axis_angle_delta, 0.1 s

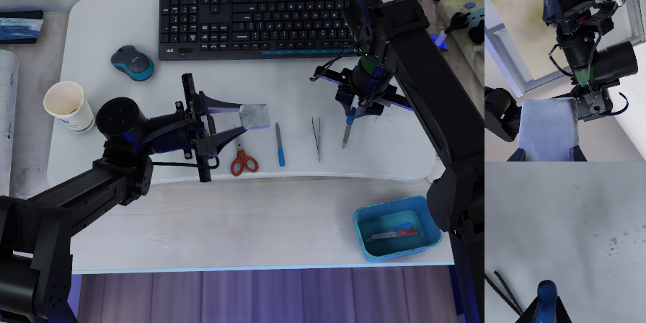R 454 -136 46, -1 15 -99, -38 -92 -14, 11. L 387 48 165, 14 -99 5, 93 15 32, 29. Camera 2 1 864, 41 7 -91, -1 -100 -8

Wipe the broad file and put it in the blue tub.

right position: -0.5 0.8 2.6; rotation: 0.57 0.12 -0.81 11.7; gripper: 0.0
left position: 0.0 0.0 0.0; rotation: 0.25 0.42 -0.87 0.1; gripper: 0.0
